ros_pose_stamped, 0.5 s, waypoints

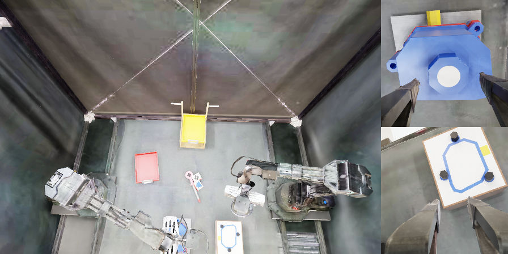R -89 -195 185, -70 6 -72, 27 95 -18, 24. L -181 66 148, -1 -20 -98, -100 3 0, 57. Camera -167 16 1135, 44 0 -90, 2 -100 1
right_pose: {position: {x: -0.0892, y: -0.1945, z: 0.1850}, orientation: {x: -0.161, y: -0.912, z: 0.035, w: 0.375}}
right_gripper: {position: 0.0240}
left_pose: {position: {x: -0.1805, y: 0.0661, z: 0.1477}, orientation: {x: 0.691, y: -0.715, z: 0.070, w: 0.074}}
left_gripper: {position: 0.0574}

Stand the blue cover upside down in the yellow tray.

right_pose: {position: {x: -0.0893, y: -0.1946, z: 0.1851}, orientation: {x: -0.161, y: -0.912, z: 0.035, w: 0.375}}
right_gripper: {position: 0.0243}
left_pose: {position: {x: -0.1804, y: 0.0656, z: 0.1263}, orientation: {x: 0.694, y: -0.713, z: 0.072, w: 0.072}}
left_gripper: {position: 0.0580}
